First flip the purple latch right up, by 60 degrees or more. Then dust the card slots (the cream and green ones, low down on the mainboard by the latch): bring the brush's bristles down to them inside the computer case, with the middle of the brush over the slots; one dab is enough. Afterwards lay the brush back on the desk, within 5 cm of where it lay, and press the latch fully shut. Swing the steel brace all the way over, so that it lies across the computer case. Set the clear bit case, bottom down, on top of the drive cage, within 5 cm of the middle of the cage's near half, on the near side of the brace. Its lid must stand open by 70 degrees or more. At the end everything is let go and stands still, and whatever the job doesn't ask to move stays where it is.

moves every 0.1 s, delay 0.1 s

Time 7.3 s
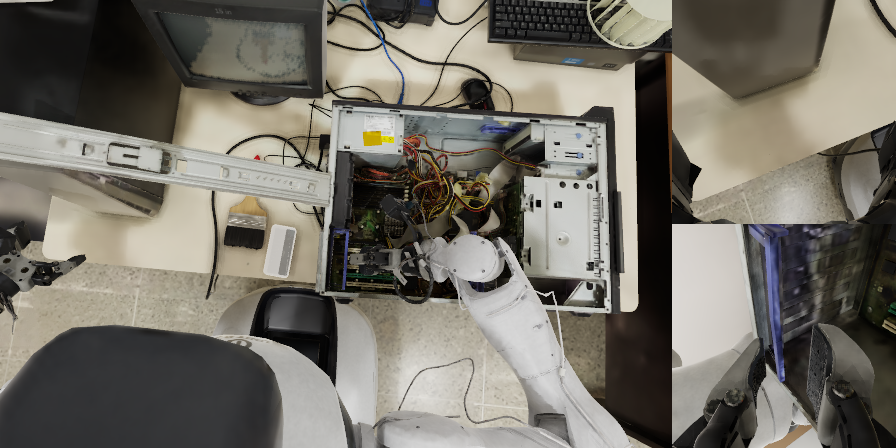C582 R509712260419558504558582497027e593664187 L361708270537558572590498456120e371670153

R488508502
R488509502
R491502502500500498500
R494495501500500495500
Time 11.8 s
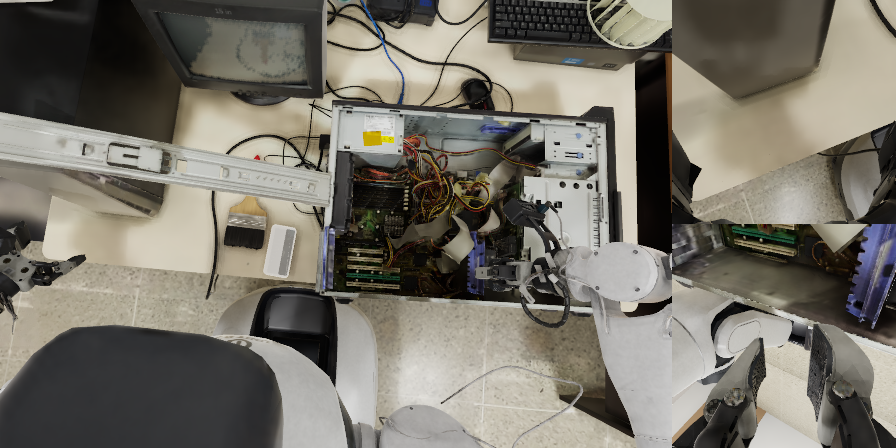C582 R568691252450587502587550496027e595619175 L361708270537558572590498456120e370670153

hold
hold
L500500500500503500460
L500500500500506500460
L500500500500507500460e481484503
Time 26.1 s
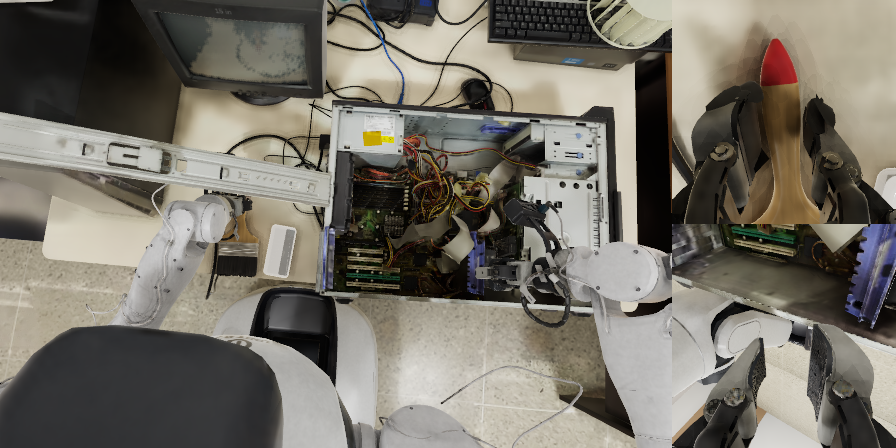C582 R568691252450587502587550496027e595619175 L443753300516591538599488489025e394701208

L498486485e487498493
L500495496e492498500
hold
L502498502
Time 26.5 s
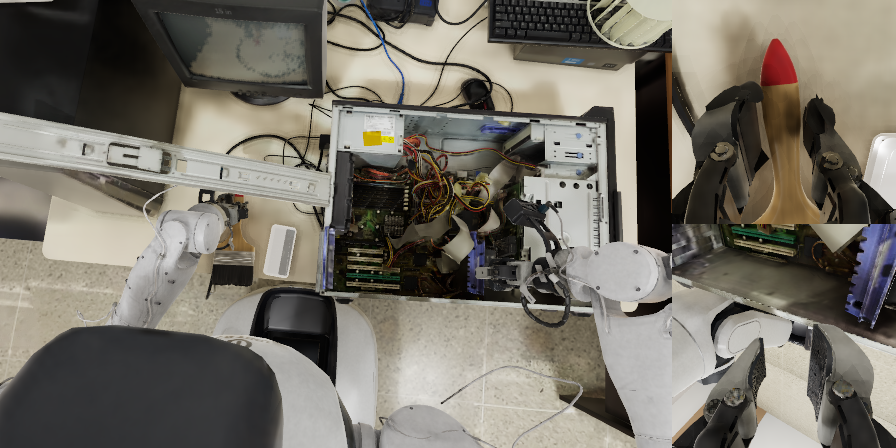C582 R568691252450587502587550496027e595619175 L441749295515591538599488489025e390701205

L502498501
L501498501
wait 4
L500499499501502500490e498500499
L501497494502507500490e492498495
L501496486502514500490e485497490
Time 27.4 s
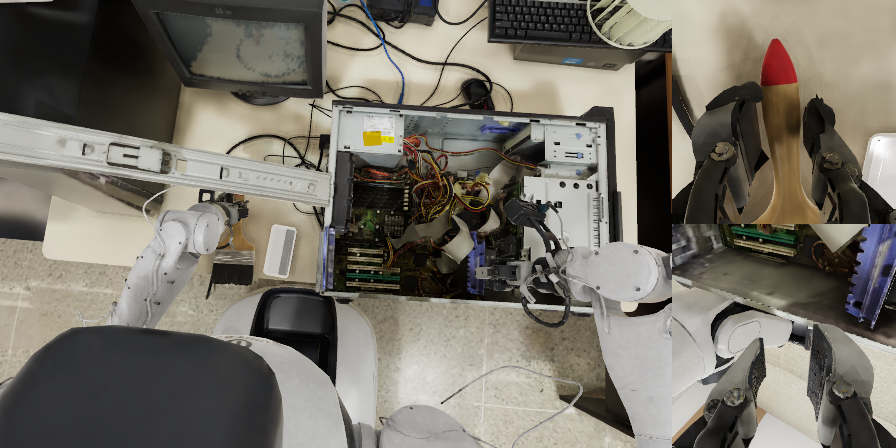C582 R568691252450587502587550496027e595619175 L442748295517591539598488487025e389700205

L502493479504521500490e478494486
L504490473505525500490e473491483
L507487465505528499490e470489483
L511485459505530498490e469486482
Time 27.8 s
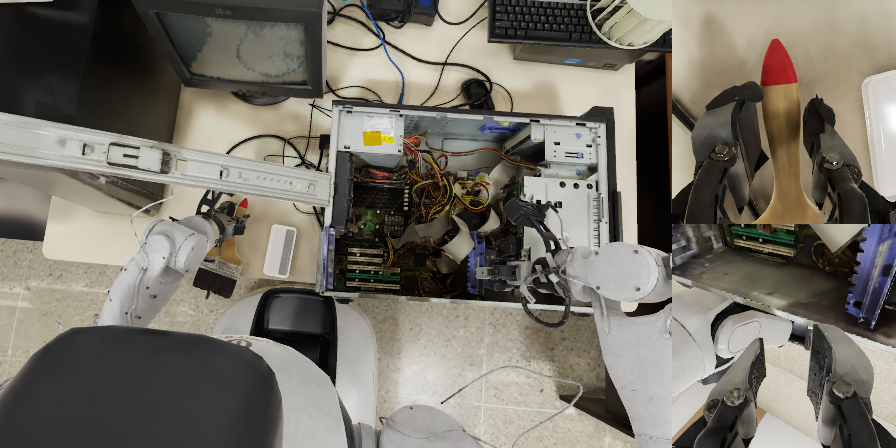C582 R568691252450587502587550496027e595619175 L444744286530588537589489456025e381698200

L513484454504531497490e470485483
L514483453503529496490e473484485
L512484457503525496490e477485488
L509487464502519497490e483488491
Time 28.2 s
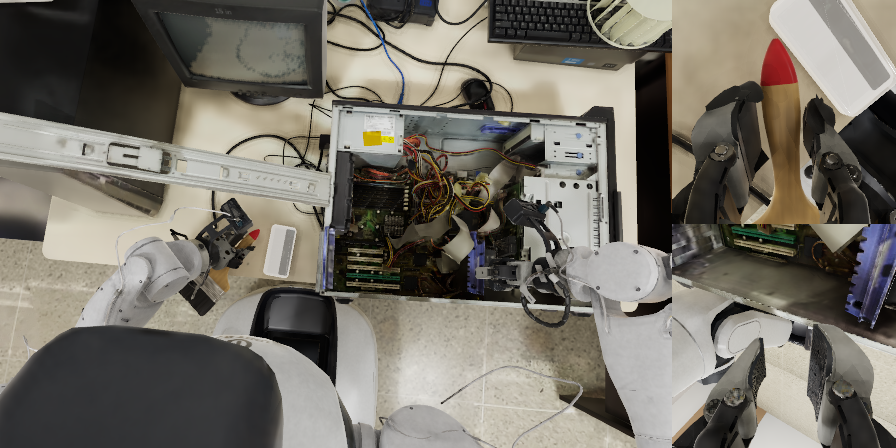C582 R568691252450587502587550496027e595619175 L450737268548584525561488422025e370692194

L505493477501512498490e490492494
L502497490500505499490e496497498
L500500497
hold
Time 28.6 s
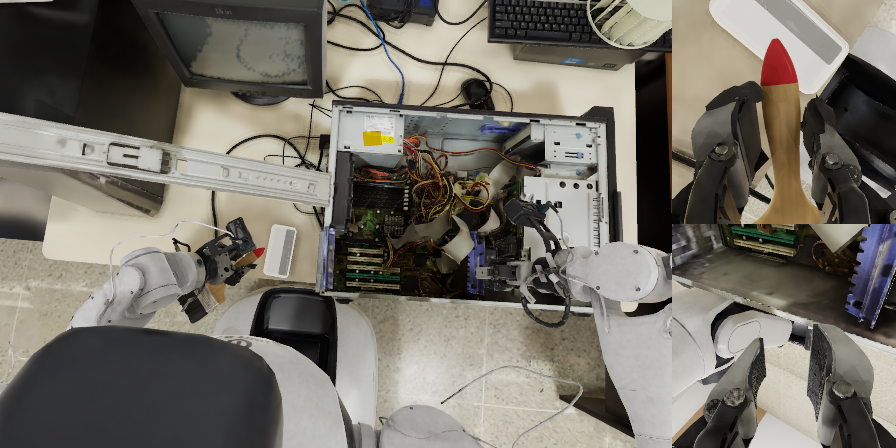C582 R568691252450587502587550496027e595619175 L452735260553583519549488414025e366690192

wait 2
L507495503501499498490e502502502
L526480514502498491490e509507511
L552456527504497481490e518514524
L571432536506496473490e526517536
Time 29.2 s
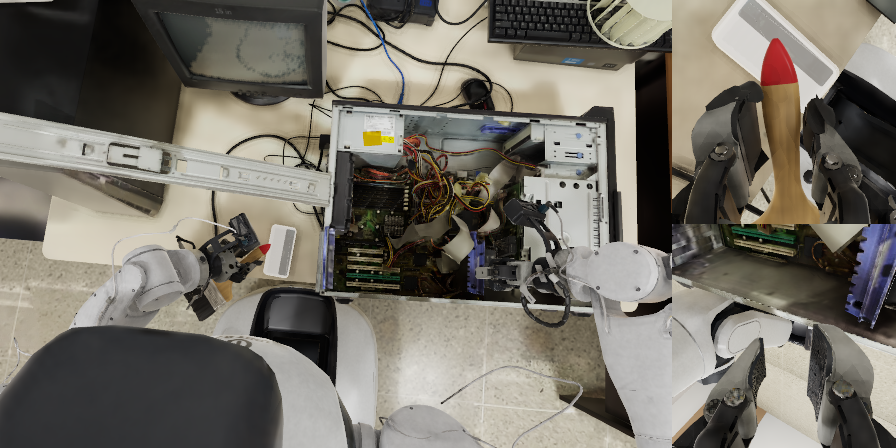C582 R568691252450587502587550496027e595619175 L460729264560577521550484415025e369691195

L581411537507497469490e533516546
L583395531506499467490e538512554
L579384521506502467490e541506559
L570383508506504469490e541498559
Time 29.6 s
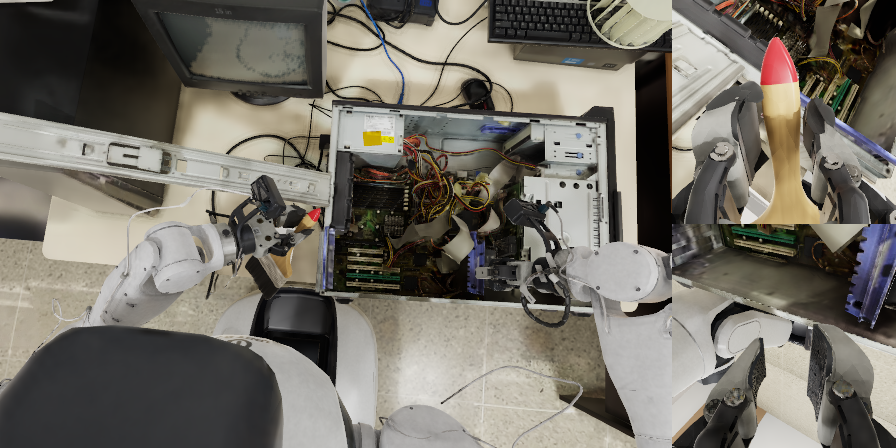C582 R568691252450587502587550496027e595619175 L492692277586542528543469415025e381697214

L560391496505506473490e539492554
L547409487504507480490e535488547
L534431485503506486490e527487536
L520459488502504492490e516491521
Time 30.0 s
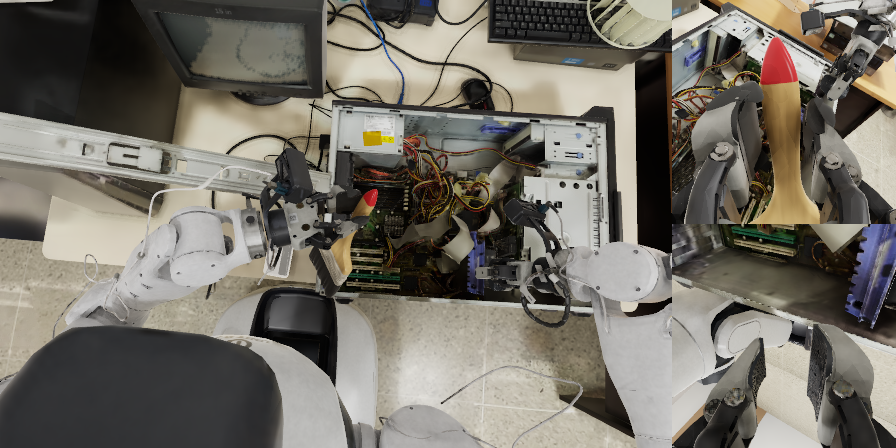C582 R568691252450587502587550496027e595619175 L514651276597508523524461411025e395694233

L508484495501502497490e506496508
L502497499
hold
hold
